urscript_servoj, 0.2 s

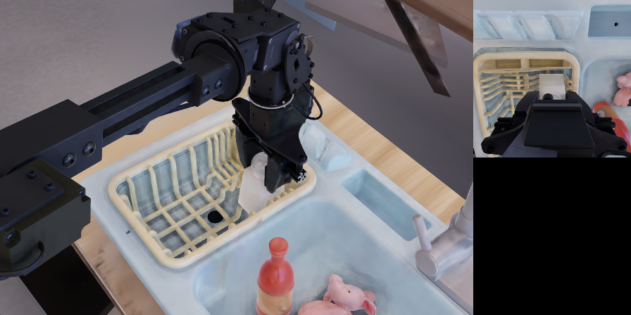R joints 16 12 0 -1 77 17, 336 97 118, 0 1 -100, 1 -100 -1, 29. Camera 73 -214 569, 40 55 -73, 80 -60 0
servoj([0.2876, 0.2059, 0.0074, -0.0143, 1.3414, 0.2901])
rq_move(111)

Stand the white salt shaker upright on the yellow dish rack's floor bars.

servoj([0.2860, 0.1887, -0.0461, -0.0131, 1.4150, 0.2906])
rq_move(255)
